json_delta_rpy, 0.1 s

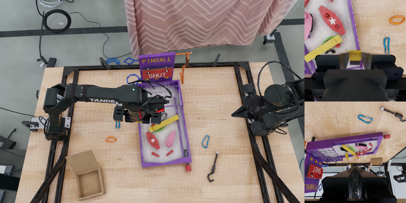R -7 -285 221, 0 72 -69, -100 1 1, 0. L 17 85 128, 7 -2 -100, 11 99 -1, 25. Camera -312 22 997, 43 1 -90, -2 -100 -2

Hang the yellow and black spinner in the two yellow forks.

{"left": {"position": {"x": 4.2, "y": -2.7, "z": -8.1}, "rotation": {"roll": 0.6, "pitch": 0.0, "yaw": 2.0}, "grip": 0.23}}
